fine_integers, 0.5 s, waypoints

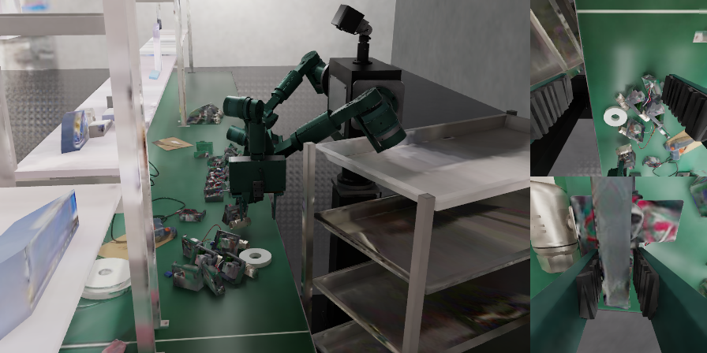R 379 -32 109, 13 -27 -95, 43 -85 30, 24. L 358 464 299, 0 -1 -100, 100 -1 0, 80. Camera 473 1775 891, -10 -93 -34, -99 10 0
37864,-3238,10867,27687,6512,957,2382,35827,46449,29908,22280,22078,-134,8000

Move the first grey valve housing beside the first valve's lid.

44417,-5560,10715,24714,13768,2461,0,35826,46449,29908,22278,22061,-109,8000
